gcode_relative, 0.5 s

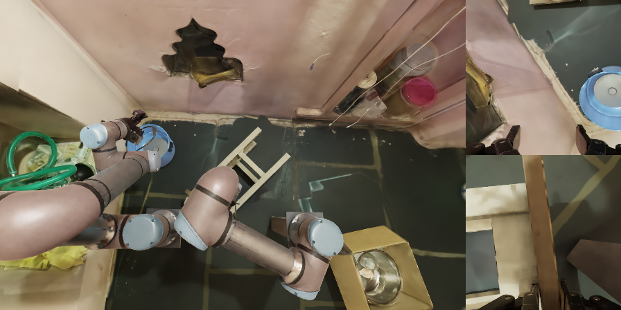R 85 178 332, -4 5 -100, -62 78 7, 25. L 462 434 727, 55 -8 -83, -66 58 -48, 67. Camera 72 -2 1626, 26 1 -97, 2 -100 -1

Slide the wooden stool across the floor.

T1 G91 G1 X-5.0 Y4.5 Z-14.3 A-1.5 B-0.9 C5.9 S4.0
T2 G91 G1 X0.0 Y0.0 Z0.0 A0.0 B0.0 C0.0 S67.6
